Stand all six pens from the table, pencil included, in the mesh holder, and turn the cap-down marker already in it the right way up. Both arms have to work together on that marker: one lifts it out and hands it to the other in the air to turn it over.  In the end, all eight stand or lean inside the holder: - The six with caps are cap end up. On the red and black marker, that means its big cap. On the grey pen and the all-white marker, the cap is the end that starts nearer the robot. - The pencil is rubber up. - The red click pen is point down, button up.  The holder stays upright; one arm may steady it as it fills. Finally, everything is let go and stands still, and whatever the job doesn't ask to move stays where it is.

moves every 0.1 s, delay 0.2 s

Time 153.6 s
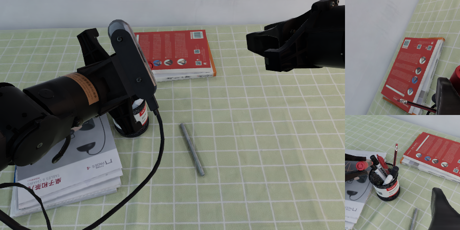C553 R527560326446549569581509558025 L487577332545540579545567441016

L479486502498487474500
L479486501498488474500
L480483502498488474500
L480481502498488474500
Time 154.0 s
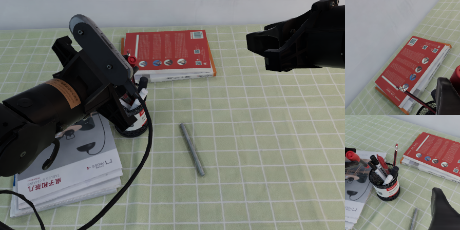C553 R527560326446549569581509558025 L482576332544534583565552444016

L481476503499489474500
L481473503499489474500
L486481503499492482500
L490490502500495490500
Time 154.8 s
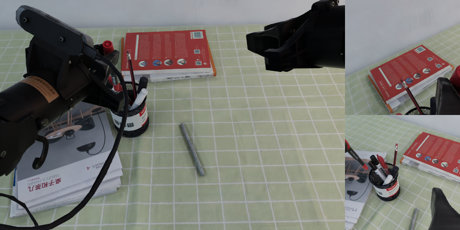C553 R527560326446549569581509558025 L476571334540526588587521455016

L495497502
L495497502
L496498501
L496497501
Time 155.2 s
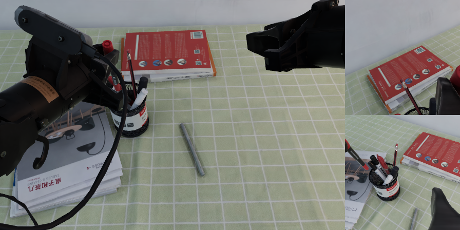C553 R527560326446549569581509558025 L476571334540526588587520455016

L496497501
L496497501
L495497501
L496497501
L496498501
L496497501
L496497501
L496497501
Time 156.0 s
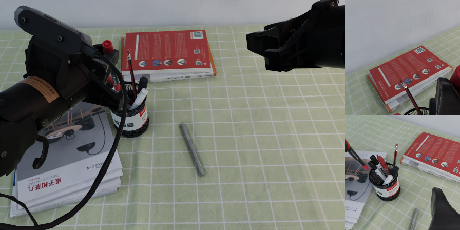C553 R527560326446549569581509558025 L476571334540526588587520455016

L496497501
L496497501
L496497501
L500500504499500504500
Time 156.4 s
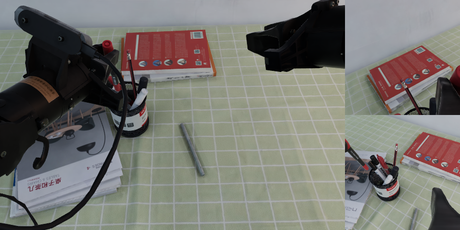C553 R527560326446549569581509558025 L476571334540526588587520455016

L504503506498502508500
L503512508498501506500
L499517508500500504500
L496522508
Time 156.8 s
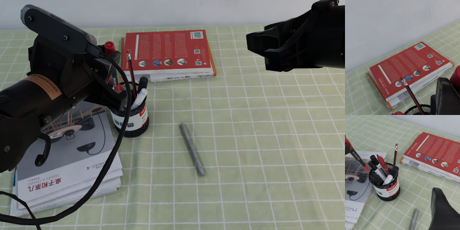C553 R527560326446549569581509558025 L476573336539530587586523454016

L494525508
L493527508
L493527508
L493526508
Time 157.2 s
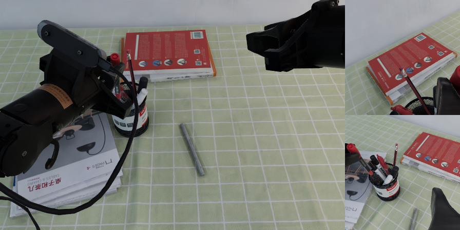C553 R527560326446549569581509558025 L476582338539531587585525453016

L493526509
L493525508
L494524508
L494523507
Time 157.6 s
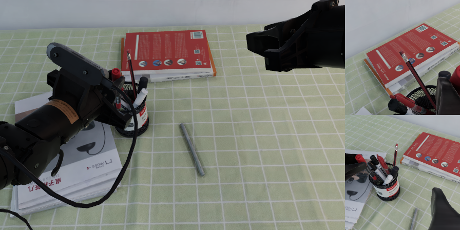C553 R527560326446549569581509558025 L474591340538531587585525453016

L494522507
L493521507
L493520506
L494519506
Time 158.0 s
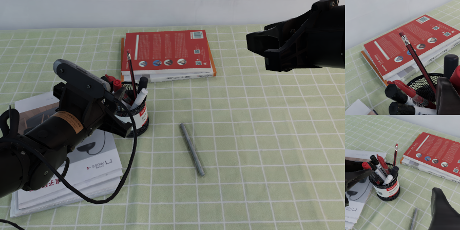C553 R527560326446549569581509558025 L473601343538531587586523454016

L495518505
L495517505
L494516505
L495509503
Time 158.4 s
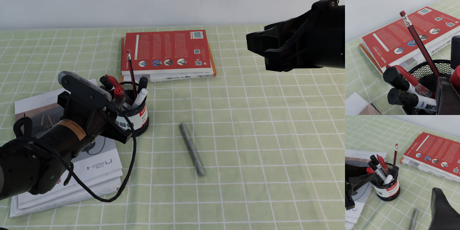C553 R527560326446549569581509558025 L472608345539531587585523454016

L496503501
L498499500
L498498500
L498498500501500500514
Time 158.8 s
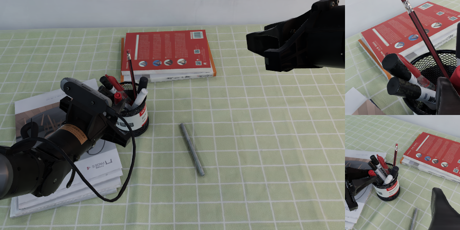C553 R527560326446549569581509558025 L471610345538531587586523454016

L498498500501500500512
L498498500501500500508
L498498500
L497498500
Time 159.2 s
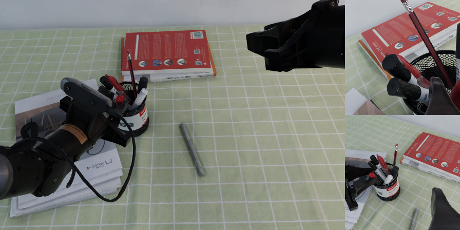C553 R527560326446549569581509558025 L471610345539531587585524454027

L498499500
L496490494
L494481487
L491475481
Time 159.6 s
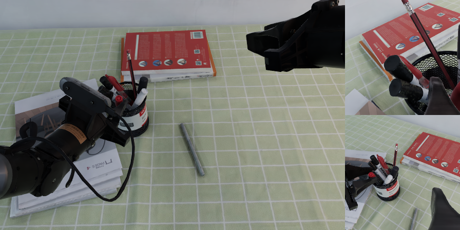C553 R527560326446549569581509558025 L471610345539530587585524454027

L490473479
L490482480
L491490482
L493496484
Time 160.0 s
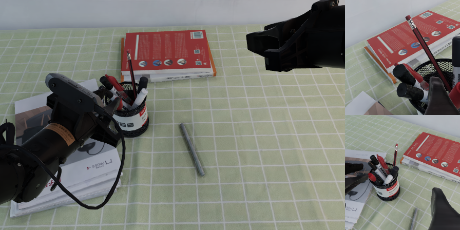C553 R527560326446549569581509558025 L468601340539529587585525454027

L493498487
L494498489
L494497490
L495497490
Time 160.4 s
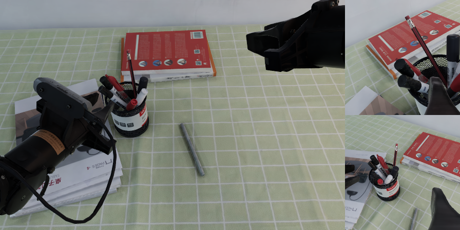C553 R527560326446549569581509558025 L467601336539529587585525453027

L494497490
L495498493
L497499496
L498499497
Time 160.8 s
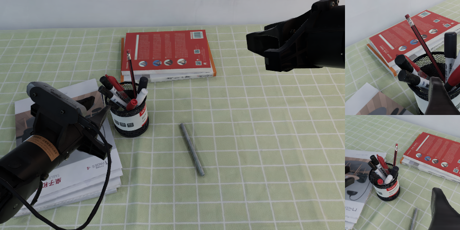C553 R527560326446549569581509558025 L465600333539529587585525453027

L498499498
L498499498
L498499498
L498499498
L498499498
L498499499
L498499499
L498499499
L498499499
L498499499
L498499499
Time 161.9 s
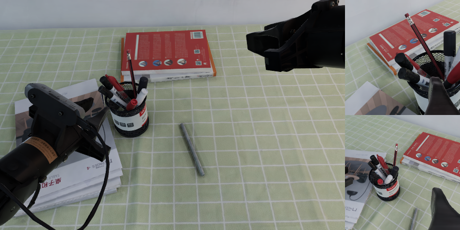C553 R527560326446549569581509558025 L465600333539530587585525454027

hold
hold
hold
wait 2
L509503499500504508500
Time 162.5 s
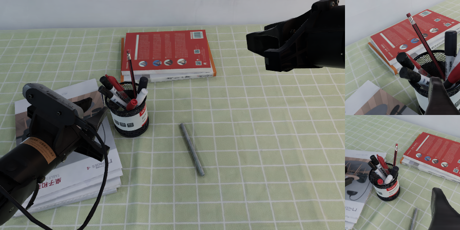C553 R527560326446549569581509558025 L465600332539530587585524454027

L517506498499508515500
L523508497499512521500
L526506498500513523500
L526506498501514524500
L525507498500514524500
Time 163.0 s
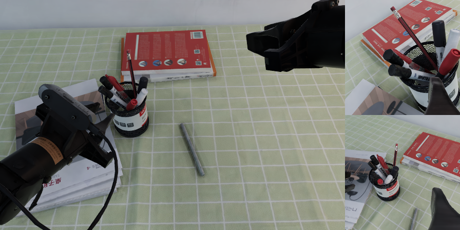C553 R527560326446549569581509558025 L469603331540539583575537446027

L523508499499513523500
L523509499499513522500
L523510498499514523495
L522510497499514523495
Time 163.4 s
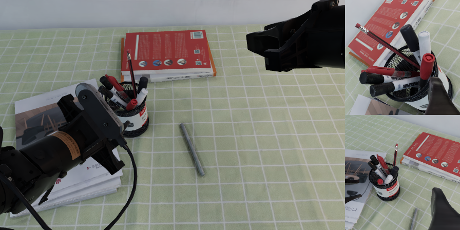C553 R527560326446549569581509558025 L476605329541550576554554436027

L522510497498514523495
L522510496498514522500
L522510496499515522500
L522509496500516523500
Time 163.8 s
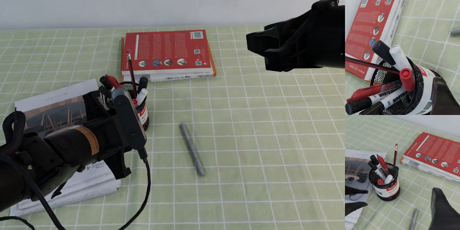C553 R527560326446549569581509558025 L481608328539560570532563429022

L522509496500516523500
L523509496500516523500
L523509496500516522500
L523510496500517522500
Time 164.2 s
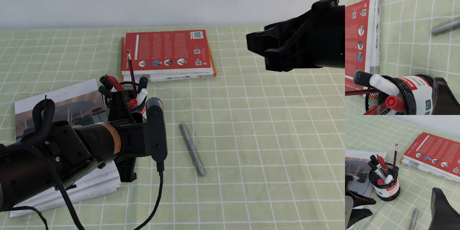C553 R527560326446549569581509558025 L488611326534570563501566425022

L524510495500517522500
L525510495500518522500
L525511495501518522500
L525511495501518522500
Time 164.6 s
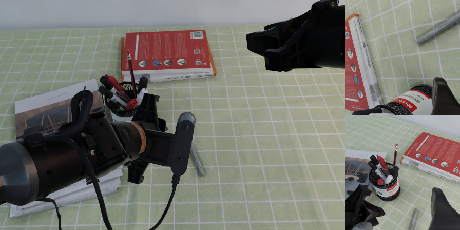C553 R527560326446549569581509558025 L495614324527578557473563427022

L524512496501517522500
L524512496500517522500
L523512496500518522500
L522512496500518522500
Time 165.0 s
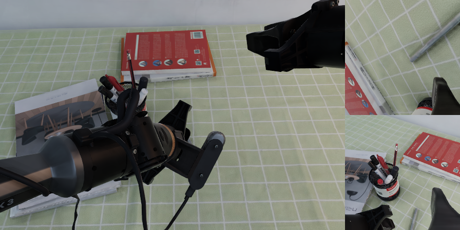C553 R527560326446549569581509558025 L502617323519583553446554435022

L521513496499517523500
L520513496498517523500
L517514496497517523500
L514514497497516523500
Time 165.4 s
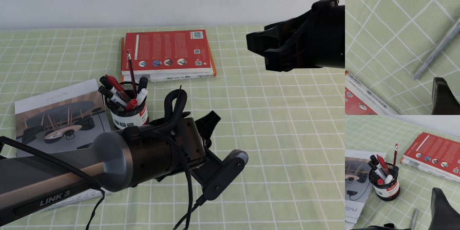C553 R527560326446549569581509558025 L508621322508586550425538446022

L511513496495515523500
L509513496494515523500
L506513496494511518500
L504513495495508512500
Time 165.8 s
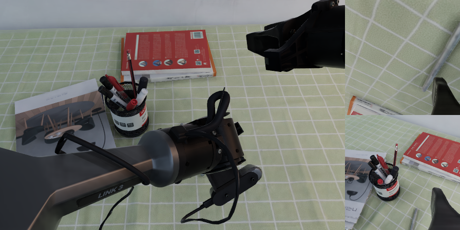C553 R527560326446549569581509558025 L512624322495588547410517459022

L503512495496505507500
L503512496497504506500
L504512497497504505500
L504510496497503505500
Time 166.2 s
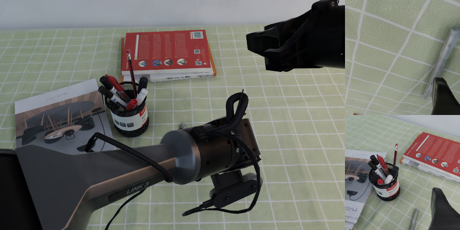C553 R527560326446549569581509558025 L512627322489589544407507464022

L504507496498503503500
L504504496498502502500
L505503496
L505503496
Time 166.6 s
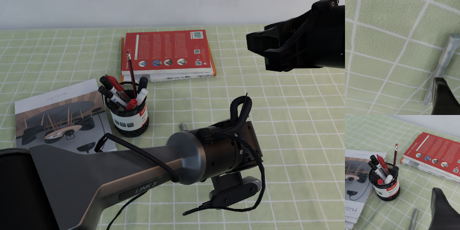C553 R527560326446549569581509558025 L511629322487589543406503465022

L504503496
L504503496
L504503496
L504503496
L504503496
L504503496
L503503497
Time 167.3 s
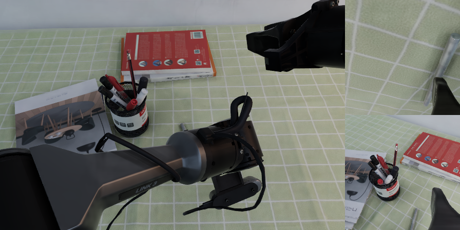C553 R527560326446549569581509558025 L512629322487589543406503466022

L502502498
hold
hold
hold
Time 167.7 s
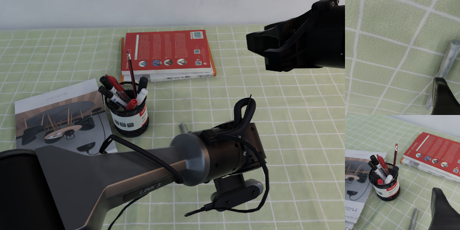C553 R527560326446549569581509558025 L512630321486590542406501467022

L499506500500502500500
L497511501
L497515501500503500500
L496517501
L496512502
L496511503
L497510504
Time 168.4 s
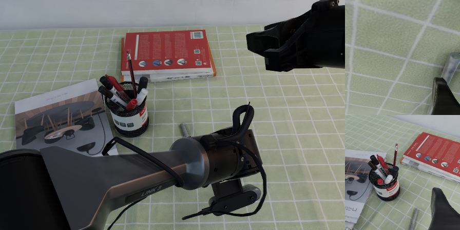C553 R527560326446549569581509558025 L512634320487590541405501469022

L497510503
L496511503
L496512503
L496511503
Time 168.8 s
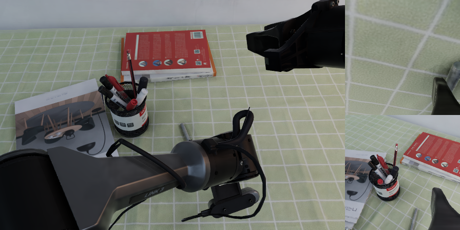C553 R527560326446549569581509558025 L512636320487590542405501470022

L496508503
L496505502
L496504502
L496503502
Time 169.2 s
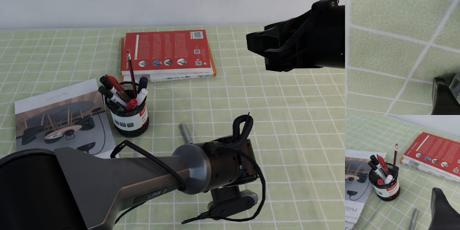C553 R527560326446549569581509558025 L512638320487590542405501470022

L496503503
L496503503
L496503503
L496503502
L496503502
L497503501
L497503501
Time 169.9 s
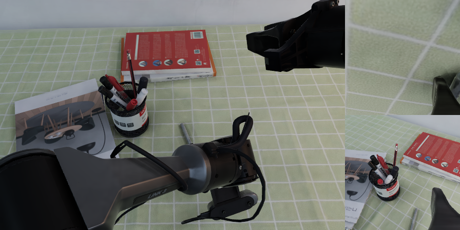C553 R527560326446549569581509558025 L512639320487590542405501470022

L497503501
L497503501
L497503501
L497503501
L497503501
L497503500
L497503500
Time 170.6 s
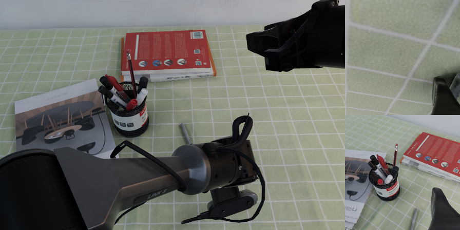C553 R527560326446549569581509558025 L512639321488590543405501470022

L497503500
L497503500
L497503500
L497502500
L498502500
L498502500
L498502500
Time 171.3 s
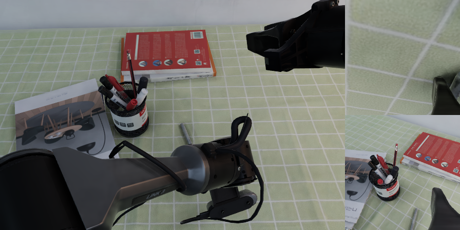C553 R527560326446549569581509558025 L512638321488590543405502470021

L498502500
L498502500
L498502500
L498502500
L498502500
L499502500
L499502500
L499502500
L499502500500500501495
L499502500500500501495
L499502499500500501492
L500502499500500500492
L501502499500500500494
L502502499500500500495
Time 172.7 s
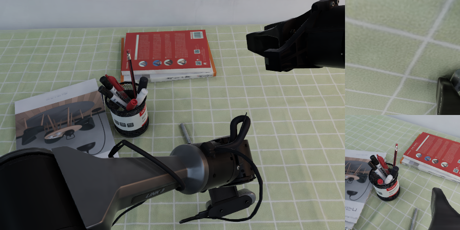C553 R527560326446549569581509558025 L511639321487589543405501469011

L502502499500501500495
L503502499500501500495
L503502499500501500495
L503501499500501500506
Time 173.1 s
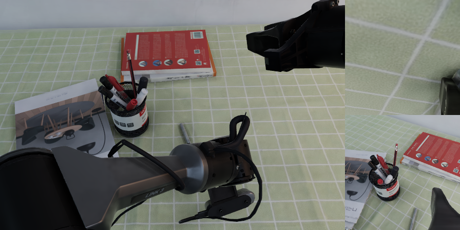C553 R527560326446549569581509558025 L511639321487589543405501469010

L502489499
L502476498
L503459501502499491500
L506442505506498482500
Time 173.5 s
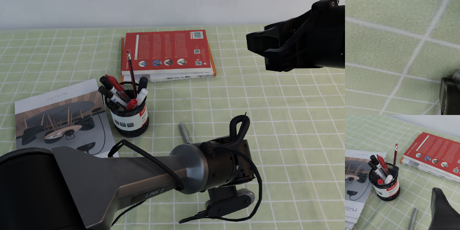C553 R527560326446549569581509558025 L511638321486589543405500469010

L508433508509497475500
L509434508510497473500
L508440507509496472500
L507442506509495472500
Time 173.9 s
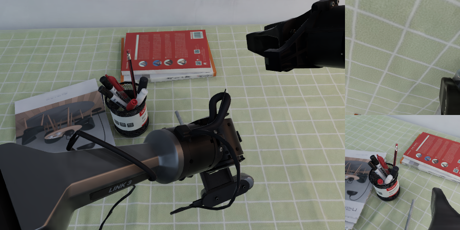C553 R527560326446549569581509558025 L509623323500588547408518466010

L506444505508494472500
L505445505508493472500
L504446505507492472500
L503448504506492471500
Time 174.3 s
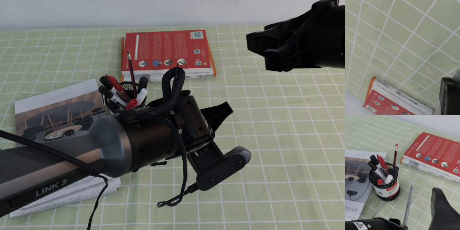C553 R527560326446549569581509558025 L509610325519582553419544461010

L501449503505492471500
L500451502505492471500
L498452502504491472500
L497453502504490472500
